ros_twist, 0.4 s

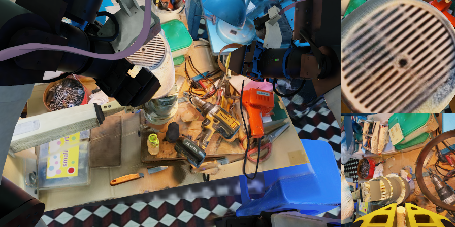R 360 -176 289, 50 55 -67, 9 -81 -58, 8. L 304 41 368, 36 -44 -82, -77 -64 0, 91. Camera 53 4 734, 40 -7 -92, -7 -100 4

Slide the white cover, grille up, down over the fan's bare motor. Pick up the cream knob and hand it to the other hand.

right_twist: {linear: {x: 0.000, y: 0.000, z: 0.000}, angular: {x: 0.00, y: 0.00, z: 0.00}}
right_gripper: {position: 0.000}
left_twist: {linear: {x: 0.009, y: -0.007, z: -0.047}, angular: {x: 0.09, y: 0.10, z: 0.00}}
left_gripper: {position: 0.075}
